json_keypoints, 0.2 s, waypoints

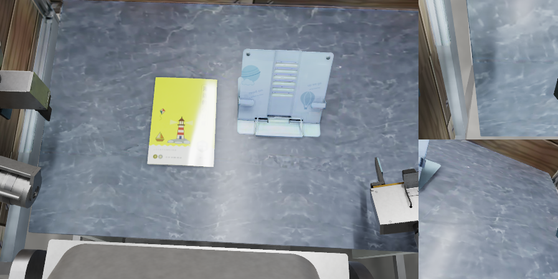R 309 -408 154, 93 1 -37, 14 -94 31, 82. L 385 414 154, -1 -1 -100, 1 -100 1, 82. Camera 62 -11 957, 33 2 -94, 5 -100 0
{"right": {"points": [197.5, -409.5, 198.2, 302.3, -359.9, 138.6, 316.1, -455.8, 170.2]}, "left": {"points": [386.1, 415.3, 274.1, 385.7, 363.5, 154.4, 384.4, 465.5, 153.7]}}

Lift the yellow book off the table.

{"left": {"points": [389.6, 411.3, 272.9, 389.2, 359.5, 153.2, 387.9, 461.5, 152.6]}}
